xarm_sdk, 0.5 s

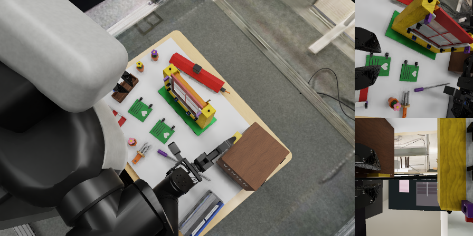R 383 -230 151, 100 -2 1, -1 0 100, 26. L 199 169 173, 24 -59 -77, -93 -37 0, 22. Camera 117 -236 1142, 15 19 -97, 78 -62 0
right.set_servo_cartesian([383.0, -230.4, 150.8, 89.6, 0.1, 88.9])
right.set_gripper_position(236)
left.set_servo_cartesian([198.6, 168.7, 173.2, 179.9, -39.5, -68.0])
left.set_gripper_position(203)

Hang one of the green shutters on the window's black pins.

right.set_servo_cartesian([331.1, -208.7, 138.2, 95.3, -7.3, 85.6])
right.set_gripper_position(850)
left.set_servo_cartesian([198.6, 168.8, 173.0, 179.9, -39.5, -68.0])
left.set_gripper_position(197)
